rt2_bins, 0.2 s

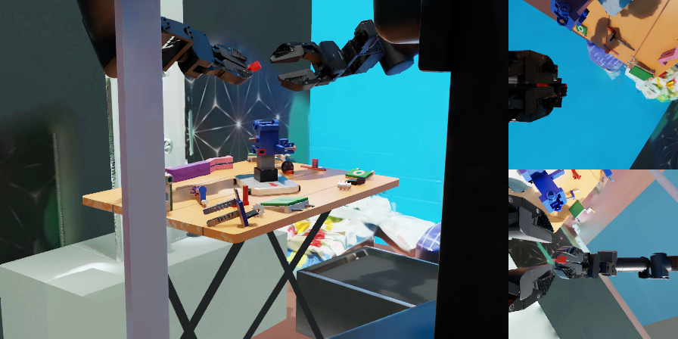R 411 -57 251, 10 99 -9, 58 2 81, 36. L 435 23 250, 9 -96 -26, 64 -15 76, 5. Camera -696 858 311, 78 -60 -20, -61 -79 0

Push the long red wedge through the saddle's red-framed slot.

0 129 127 129 134 130 127 148 128 126 132 126 124 126 255
